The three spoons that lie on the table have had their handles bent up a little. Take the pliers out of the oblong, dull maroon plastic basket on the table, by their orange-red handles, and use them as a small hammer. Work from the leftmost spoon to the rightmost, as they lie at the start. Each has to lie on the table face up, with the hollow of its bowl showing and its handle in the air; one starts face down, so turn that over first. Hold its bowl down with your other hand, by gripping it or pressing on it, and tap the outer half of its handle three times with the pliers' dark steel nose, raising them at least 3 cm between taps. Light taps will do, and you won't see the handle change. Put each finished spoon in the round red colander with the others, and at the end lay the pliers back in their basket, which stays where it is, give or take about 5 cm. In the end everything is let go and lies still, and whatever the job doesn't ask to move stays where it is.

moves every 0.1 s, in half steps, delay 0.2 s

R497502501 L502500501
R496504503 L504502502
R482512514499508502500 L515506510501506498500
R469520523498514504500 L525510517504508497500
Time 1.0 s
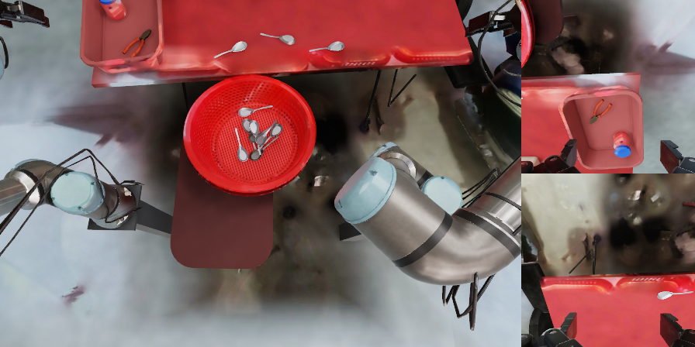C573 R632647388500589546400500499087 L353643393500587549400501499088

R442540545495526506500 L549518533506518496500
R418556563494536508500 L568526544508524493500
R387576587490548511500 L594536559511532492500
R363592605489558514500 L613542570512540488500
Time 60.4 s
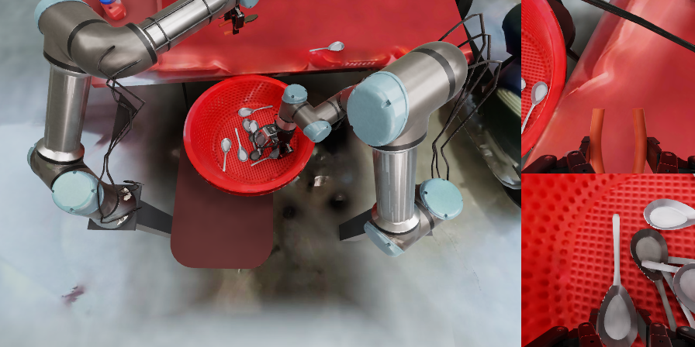C573 R510775358486595474453516587044 L467716462489599494450500587061

hold
hold
R500496500
R499492502
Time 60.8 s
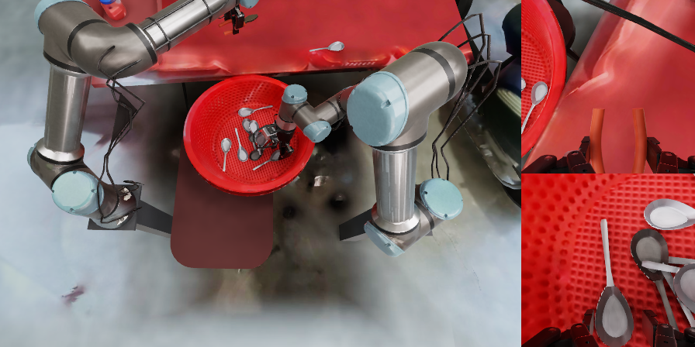C573 R510775358486595474453517587055 L467716462489599494450500587061

R499474502
R499456502
R504418511
R509388518
R524352543503502504500
R538326568504504502500
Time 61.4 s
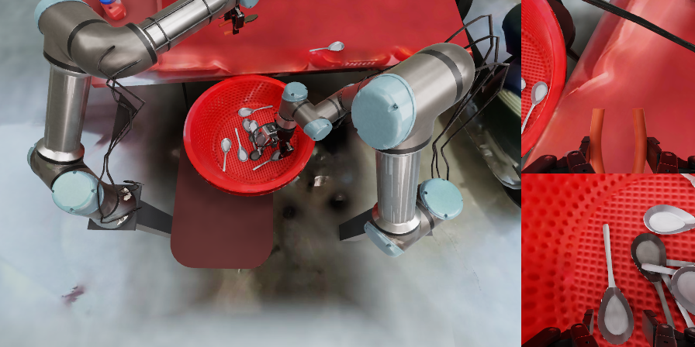C573 R510771358486595474453517587055 L467716462489599494450500587061

R560316605505508503500
R579312634505510503500
R597332663507510503510 L501500498
R610352685509512504510 L504500497
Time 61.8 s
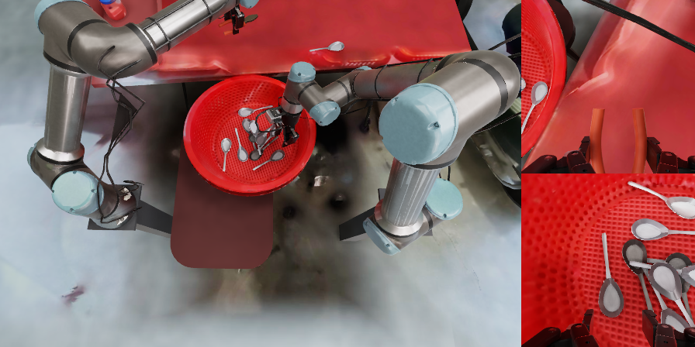C573 R514752365485596475454515587055 L467716462489599494450500587061

R619388700509512504510 L514502494499504502490
R624420707509514504510 L525504490498508504490
R628448713509514504500 L545510482497516505490
R629470716509514504500 L563516475496522509490
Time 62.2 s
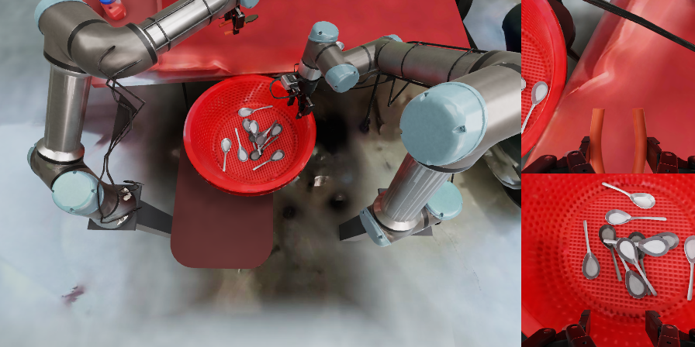C573 R524736383482596478457512590061 L467716462489599494451500587061

R631484717509514504500 L583520467496530513490
R631492717510514503500 L599524461495534515490
R631496717510514503500 L608526457494538517490
R631498717510514503500 L611528454494538517490
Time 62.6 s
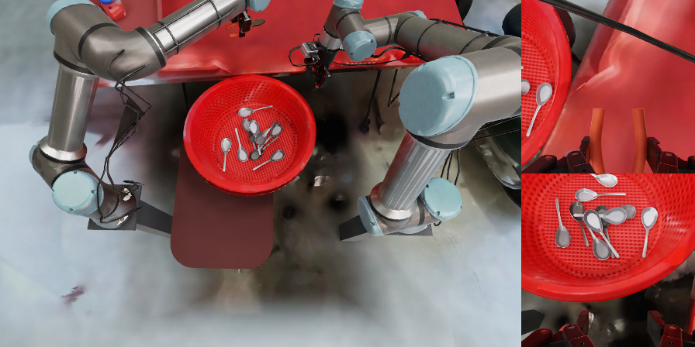C573 R540729412479596484463508593065 L474718459485599494458500591061

R626500708509512504500 L602528459494536517490
R622502702507512503500 L592528462495532515490
R609512679507512503500 L569526471497524512490
R597520658505510503500 L553522479497518507490
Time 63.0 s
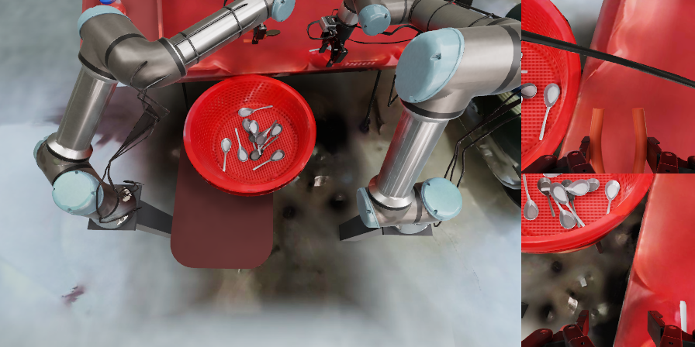C573 R555729438477597489468503595065 L487721454478597494472499596061

R575526621505508503500 L534518485497512505490
R557530592504506502500 L520514492498508504490
R538524559 L511510496
R525518536 L505506498
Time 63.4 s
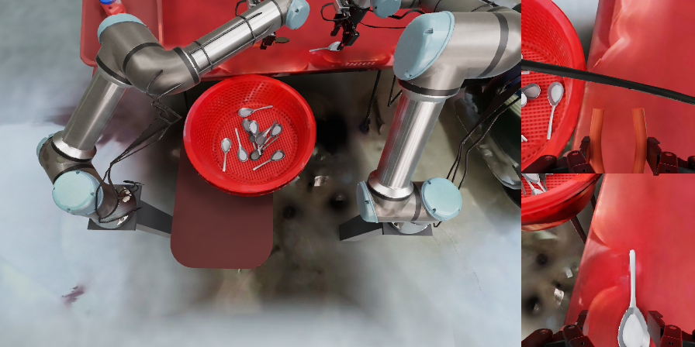C573 R567731458475597492472501596065 L494723451474596495481500598061

R515510520 L503504499
R508504511
R505502507
R505500504
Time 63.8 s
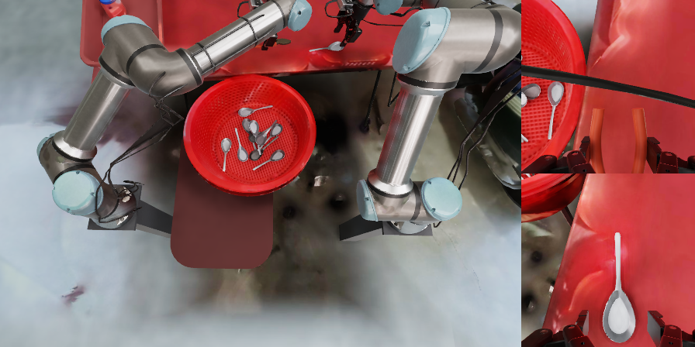C573 R570734463475597493474500596065 L495724450473596495482500598061

R503500504
hold
hold
hold
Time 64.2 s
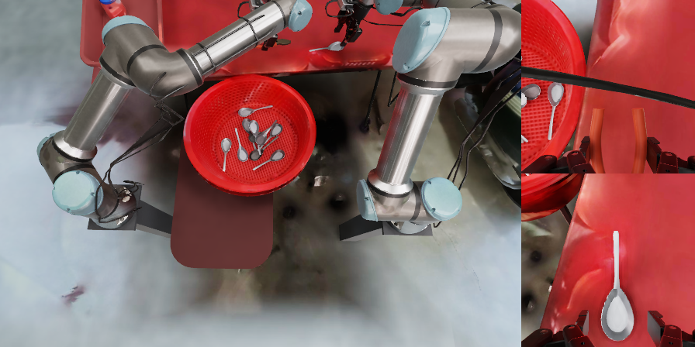C573 R570734464475597493474500596065 L495724450473596495482500598061

R502502501
R502506501
R500524500
R499542502
R498556499
R498568499500498500500 L498500499
R499558497
R499546497
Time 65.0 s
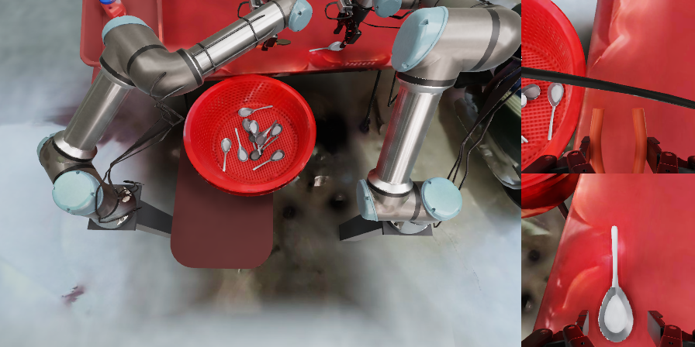C573 R571738464475597494474499596065 L495724450473596495482500598061

R499530497
R499518497
R497510496498500499460 L500494500
R497506496498500499460 L502496501
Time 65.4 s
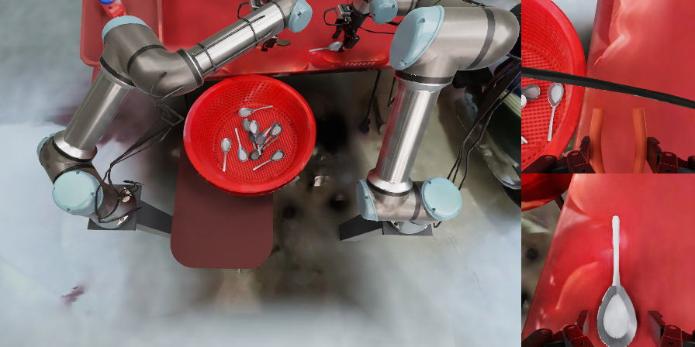C573 R571743464475597494473499596065 L495725450472596495482500598061

R497504496498500499460 L502496501
L500498500
R499500497500500500460
R499498497500500500460
